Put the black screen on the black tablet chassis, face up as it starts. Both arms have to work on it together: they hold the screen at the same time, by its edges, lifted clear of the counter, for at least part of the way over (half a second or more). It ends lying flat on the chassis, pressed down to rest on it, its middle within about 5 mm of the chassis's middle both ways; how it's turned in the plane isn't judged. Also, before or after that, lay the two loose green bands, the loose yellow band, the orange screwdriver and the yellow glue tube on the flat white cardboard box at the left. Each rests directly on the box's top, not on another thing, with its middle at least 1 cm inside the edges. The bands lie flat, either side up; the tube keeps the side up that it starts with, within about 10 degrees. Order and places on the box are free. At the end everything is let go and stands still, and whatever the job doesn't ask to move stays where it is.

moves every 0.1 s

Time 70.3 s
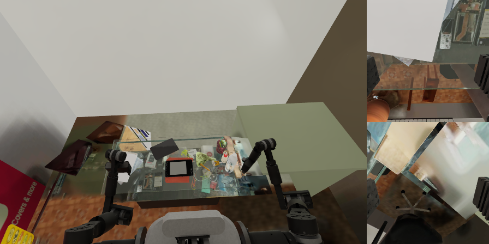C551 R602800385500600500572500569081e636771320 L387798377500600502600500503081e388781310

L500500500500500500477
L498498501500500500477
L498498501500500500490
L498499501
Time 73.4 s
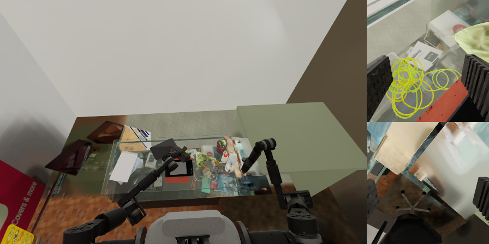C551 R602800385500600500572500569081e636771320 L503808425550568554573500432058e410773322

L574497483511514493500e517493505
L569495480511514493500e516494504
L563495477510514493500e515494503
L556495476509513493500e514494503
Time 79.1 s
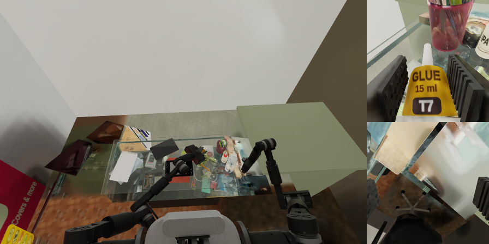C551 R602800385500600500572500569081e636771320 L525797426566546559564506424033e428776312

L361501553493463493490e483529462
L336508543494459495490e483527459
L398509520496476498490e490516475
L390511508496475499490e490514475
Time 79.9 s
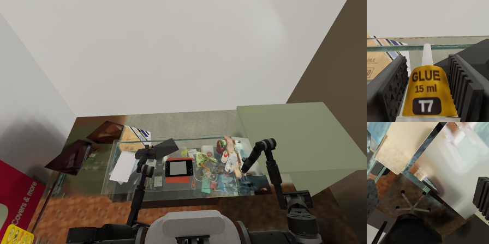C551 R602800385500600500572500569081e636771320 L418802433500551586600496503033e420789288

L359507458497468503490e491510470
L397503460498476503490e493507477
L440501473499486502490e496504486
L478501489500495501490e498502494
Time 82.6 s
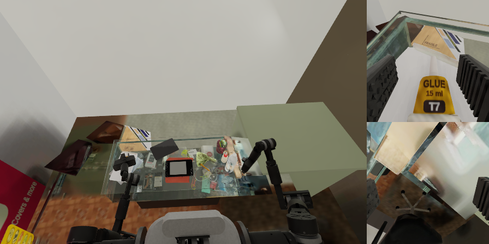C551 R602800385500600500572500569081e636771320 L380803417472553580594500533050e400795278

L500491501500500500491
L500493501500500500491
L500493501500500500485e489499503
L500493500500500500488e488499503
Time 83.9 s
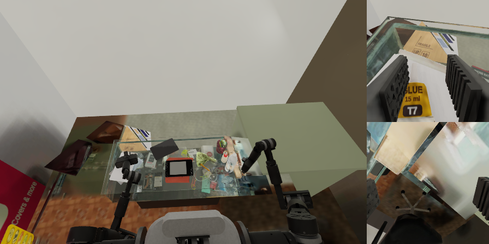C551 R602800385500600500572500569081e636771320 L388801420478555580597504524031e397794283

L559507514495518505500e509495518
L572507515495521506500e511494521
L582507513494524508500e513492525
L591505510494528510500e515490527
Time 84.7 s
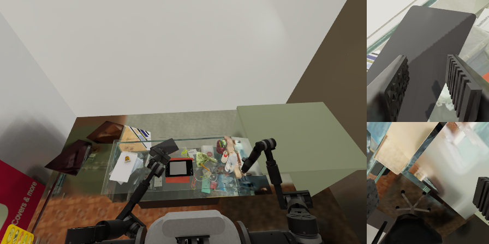C551 R602800385500600500572500569081e636771320 L461807426523569569577530444031e408786303

L596497481501536515500e519481530
L589498476502537515500e519480529
L582499472503536516500e519479528
L572500469504534516500e519478527
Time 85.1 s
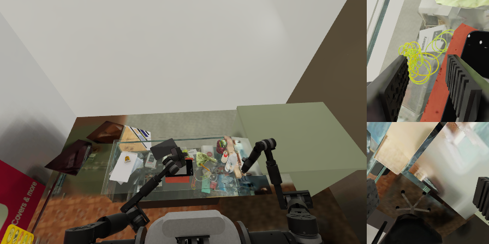C551 R602800385500600500572500569081e636771320 L497808416540575552528544415031e415778315

L563501468504533515500e519478524
L554502469505531514500e518478522
L545502471505529514500e516479520
L535503473505526513500e515480517
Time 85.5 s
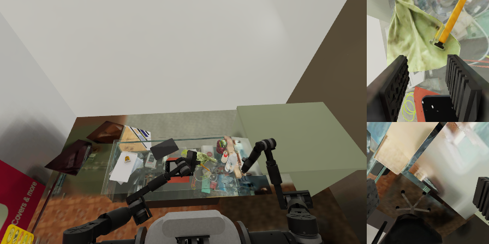C551 R602800385500600500572500569081e636771320 L519810404543582538478550416031e421769324

L528503477504523511500e513482514
L521504481504519509500e511484512
L515503486503515507500e509487509
L509502490502511506500e507491506
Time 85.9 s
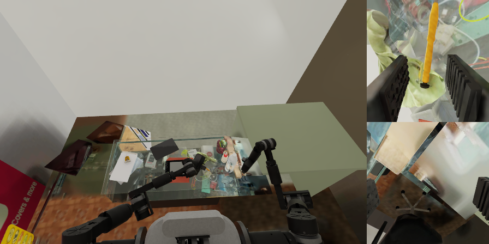C551 R602800385500600500572500569081e636771320 L527812397541586530451549428031e425764328

L506500495502506503500e505494504
L503499498e502498502
hold
hold
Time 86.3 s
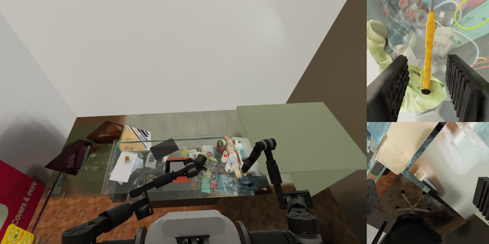C551 R602800385500600500572500569081e636771320 L528812396541586529448549430031e426762329

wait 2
L503502502
L507504504
L509506505
L510506506500501501500e518498493
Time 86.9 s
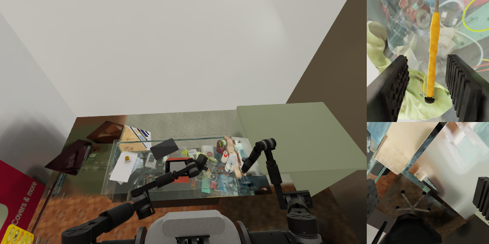C551 R602800385500600500572500569081e636771320 L531814398541586530447549431031e429761329

L506503504e515501492
L505502499
L502504499
L501505500
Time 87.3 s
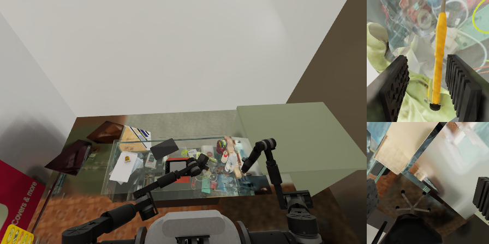C551 R602800385500600500572500569081e636771320 L532815398540587529446548431031e432761328

L500505500
L500505499
L500504500
L499506499500500500485
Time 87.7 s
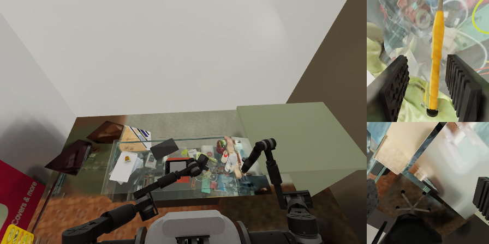C551 R602800385500600500572500569081e636771320 L532817398541587529446548431027e432762327

L498507498500500500485e501507493
L498505498500500500493e502506493
L500503498499500499494
L501502499499500500495
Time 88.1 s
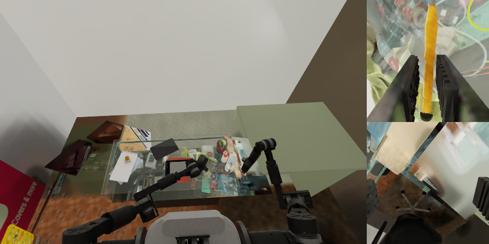C551 R602800385500600500572500569081e636771320 L531818398541587529446548431014e433763325

L500501500500500500485
L501499500500500500487
L500500500500500500493
L500500500500500500493
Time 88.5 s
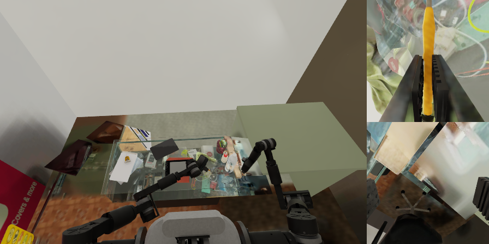C551 R602800385500600500572500569081e636771320 L532818398541587529446548431008e433763325

L499500500500500500493
L500495500
L500490500
L500486500
L500485501
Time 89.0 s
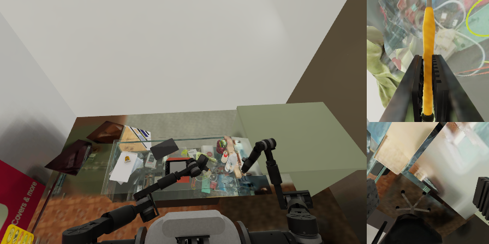C551 R602800385500600500572500569081e636771320 L532815397541587529446548431007e433763326

L500485501
L501491500
L501497500
hold
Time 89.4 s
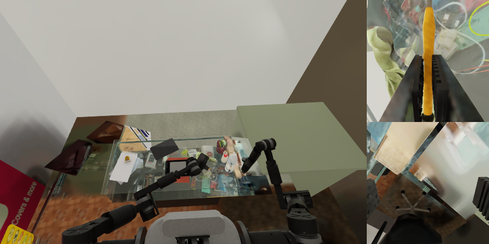C551 R602800385500600500572500569081e636771320 L532812397541587529446548431007e433762326

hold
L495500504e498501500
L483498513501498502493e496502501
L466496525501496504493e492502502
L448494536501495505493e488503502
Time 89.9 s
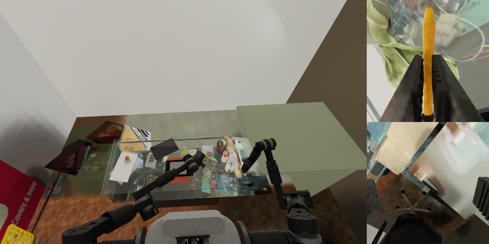C551 R602800385500600500572500569081e636771320 L522811404536588530446546430007e431763327

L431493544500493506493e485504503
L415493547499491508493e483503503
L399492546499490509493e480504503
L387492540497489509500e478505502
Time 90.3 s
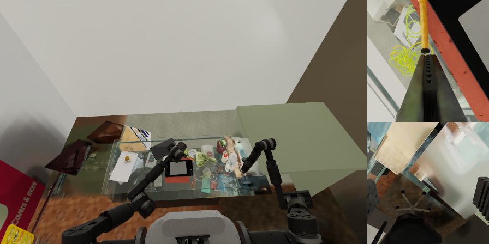C551 R602800385500600500572500569081e636771320 L490808419523592532449540424000e425764327

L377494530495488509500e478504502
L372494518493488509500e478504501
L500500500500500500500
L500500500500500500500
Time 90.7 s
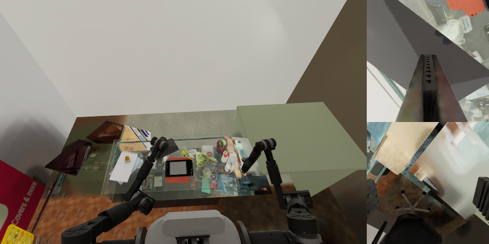C551 R602800385500600500572500569081e636771320 L455806426511595529454531417000e420765327

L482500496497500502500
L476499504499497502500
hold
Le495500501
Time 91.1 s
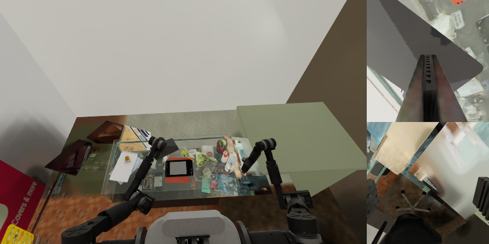C551 R602800385500600500572500569081e636771320 L450807425509596528454528416000e419765328

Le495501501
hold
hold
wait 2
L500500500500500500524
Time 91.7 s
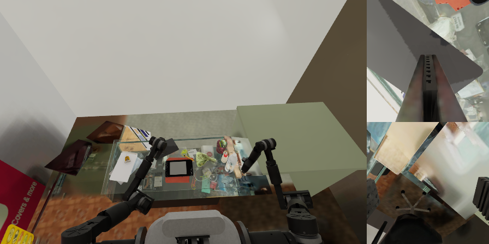C551 R602800385500600500572500569081e636771320 L450807425509596527454528416005e418765328

L500500500500500500524
L500500500500500500514
hold
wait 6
L510500500500501499500e500498502
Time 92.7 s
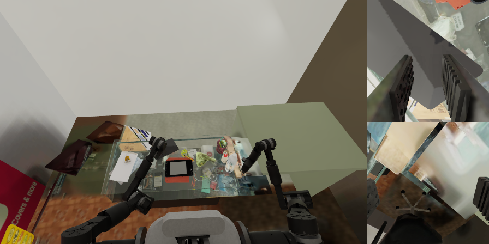C551 R602800385500600500572500569081e636771320 L451807425509596527454528416024e418764329

L537498499499503496500e503490509
L566497496498505494500e508480516
L582498490496505494500e512471522
L583501482493504495500e514465525
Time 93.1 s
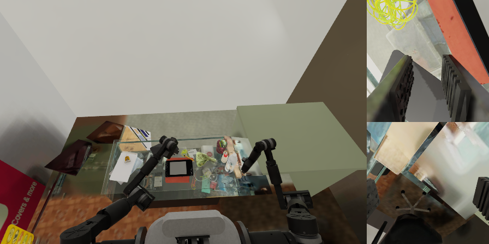C551 R602800385500600500572500569081e636771320 L478807423519596522453528416024e421757335

L570504479493501498500e514463524
L551506481494498500500e514465520
L532507486495497501500e511472514
L516504493497497501500e508482508
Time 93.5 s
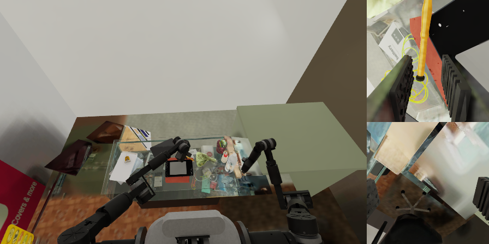C551 R602800385500600500572500569081e636771320 L498810416521597513457521412024e425745342

L505501498e503492503
hold
hold
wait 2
L499504504500503501500
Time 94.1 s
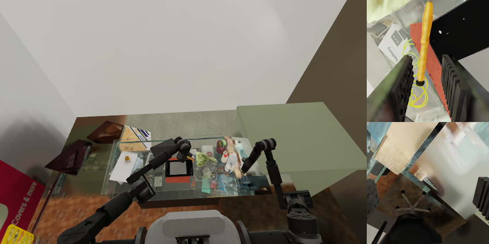C551 R602800385500600500572500569081e636771320 L499811416520597513456521413024e426743343

L498508507500507501500
L498509509499508501500
L498510509499508501500
L499506507500506501500
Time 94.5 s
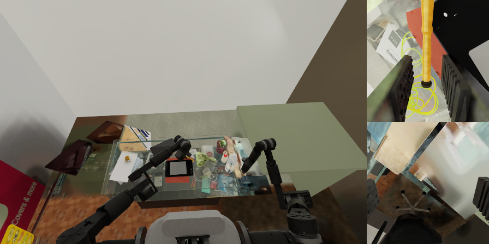C551 R602800385500600500572500569081e636771320 L498815419520597510446520418024e429738344

L500506504
L500508502
L500508500
L500506499
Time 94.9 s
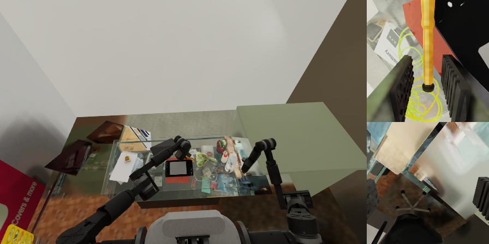C551 R602800385500600500572500569081e636771320 L497817420520597510445520419024e431736344

L501505499500500500492e499497502
L501504500500500500492e500496502
L498503501500500501493
L499503500
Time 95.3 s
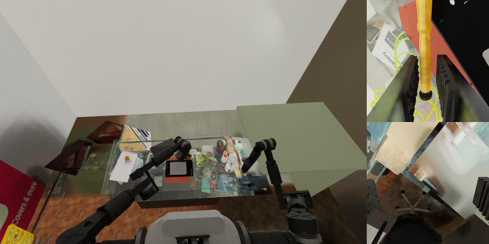C551 R602800385500600500572500569081e636771320 L498819420520597509445519419015e432735345

L500501500500500500485
L500501500500501500486
L500501500500500500492
L500500500500500500492
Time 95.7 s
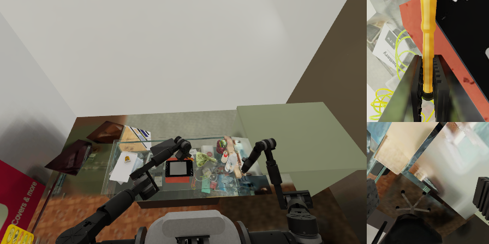C551 R602800385500600500572500569081e636771320 L498819420520597510445519419008e432735345

L500500500500500500492
L500494500
L500488500
L500492500
L499492500
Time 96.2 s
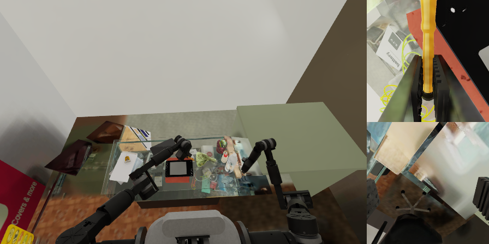C551 R602800385500600500572500569081e636771320 L499816420520597509445519419008e431735345

L499488500
L500486501
L500489501
L500495501
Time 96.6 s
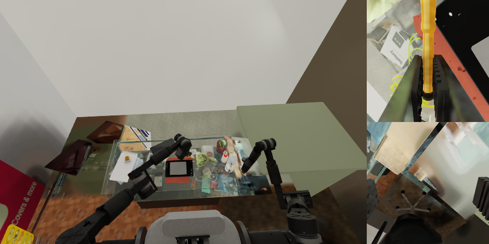C551 R602800385500600500572500569081e636771320 L498811420520597510445519419008e429735346

hold
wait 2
L498499501e498502500
L492498502e494506499
L482496505500501500492e489511499
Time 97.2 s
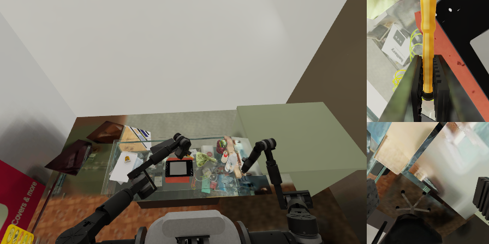C551 R602800385500600500572500569081e636771320 L496810421520597510444520419008e428736346

L471495508e484516497
L460494511e481520496
L446493514e478523494
L431493515499497500492e476526491
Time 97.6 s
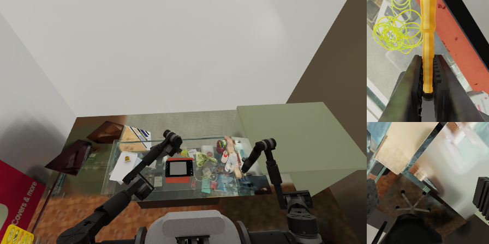C551 R602800385500600500572500569081e636771320 L477806425519598510443519420008e420744343

L417495514499494502493e475527489
L403496511499491503493e473528487
L392498503499489503493e472529485
L384501493498487504493e473529482
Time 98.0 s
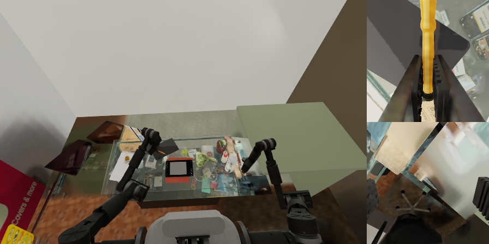C551 R602800385500600500572500569081e636771320 L435804426513599510452515413008e410755338

L381504482496486505493e475526482
L386504472495485505493e477522482
L395504464495485505493e479520483
L409503460495486504493e483518484
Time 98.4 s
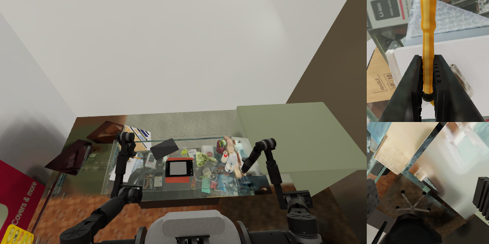C551 R602800385500600500572500569081e636771320 L390805413504600504470505405008e401764331

L427503461495488503493e486514486
L448502468496491502493e490510489
L470502481498494501493e494506493
L489501493e498503497
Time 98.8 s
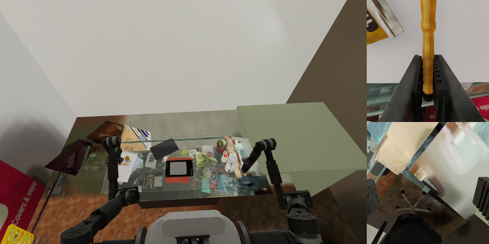C551 R602800385500600500572500569081e636771320 L372806401501600500481500402008e398767327

L497500498
hold
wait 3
L500506500
L500511500
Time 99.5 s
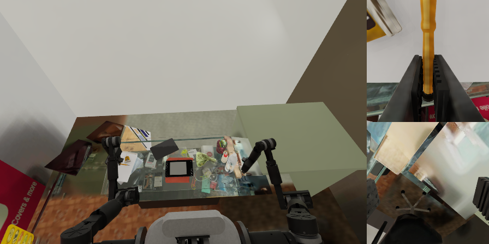C551 R602800385500600500572500569081e636771320 L371807401501600500481500402008e398768326

L500514499
L500514499
L500508499
L500507499
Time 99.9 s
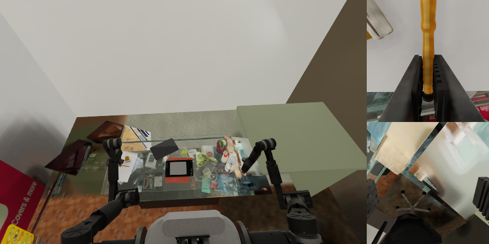C551 R602800385500600500572500569081e636771320 L371811401501600500481500402008e397769325

L500509500e492505495
L500509500e491505495
L498506499
L500504499
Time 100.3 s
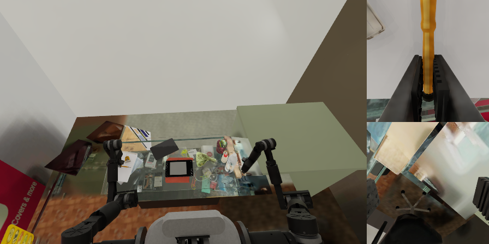C551 R602800385500600500572500569081e636771320 L371814401501600500481500402008e395770324

L500503500500500500514
L500501500500500500509
hold
hold
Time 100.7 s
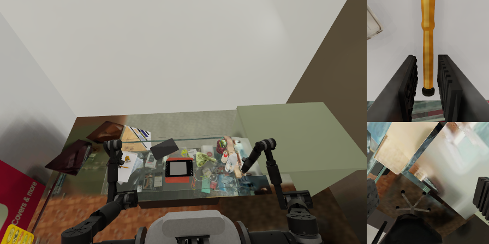C551 R602800385500600500572500569081e636771320 L371815401501600500481500402017e395770323

hold
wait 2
L500494500500500500507
L500488500500500500507
L500487501500500500513
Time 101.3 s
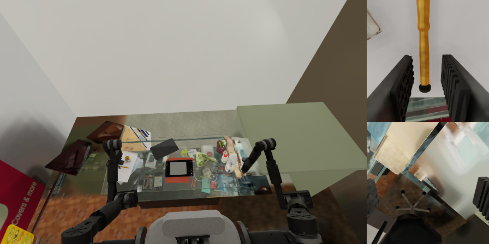C551 R602800385500600500572500569081e636771320 L371813400501600499481499402027e395770324

L501488501500500500510
L501488501500500500514
L500488501501500500510e494498502
L500493501e494500500
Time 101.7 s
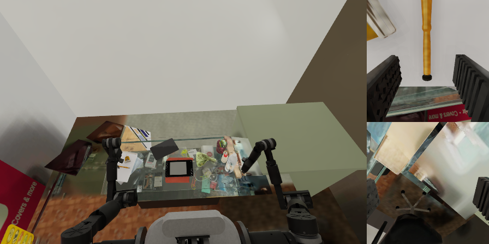C551 R602800385500600500572500569081e636771320 L371808401501600500482500402044e394769325

L498498500
hold
hold
L503500502e501499501
L512500506e503499502
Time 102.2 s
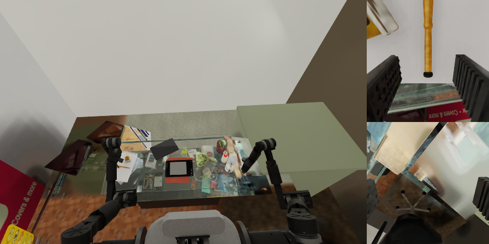C551 R602800385500600500572500569081e636771320 L372808401500600500482500402044e394769325

L525500512502500500500e505498502
L537500516503500499500e508498503
L551500518503500498500e511497504
L563500520503500498500e513496505
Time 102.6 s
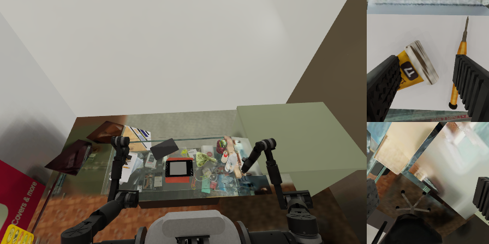C551 R602800385500600500572500569081e636771320 L388808408502600504484504401044e397768327

L573500519504500497500e515496506
L582499516504500496500e517495505
L590500510503500495500e520494506
L597500503502500495500e521493506
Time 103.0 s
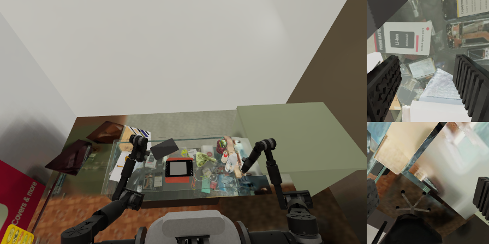C551 R602800385500600500572500569081e636771320 L423808416508599510487511401044e404766329

L600499495501499494500e522493506
L601499487500499494500e524492505
L601500479500498494500e524492504
L598501472499498494500e524492503
